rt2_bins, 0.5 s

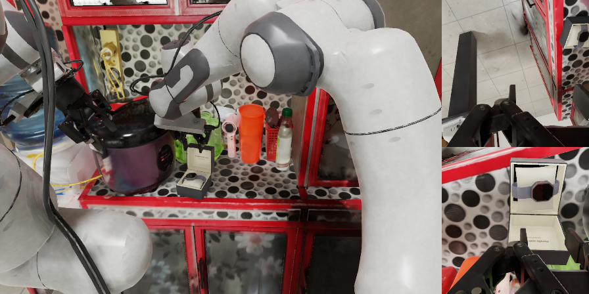R 566 145 152, 17 -4 -98, 24 97 1, 47. L 371 321 305, 4 -49 -87, 96 -22 17, 66. Camera -317 -1 714, 84 6 -53, 5 -100 -3

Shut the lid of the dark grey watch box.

0 162 118 127 127 123 123 254 128 128 128 128 128 128 66
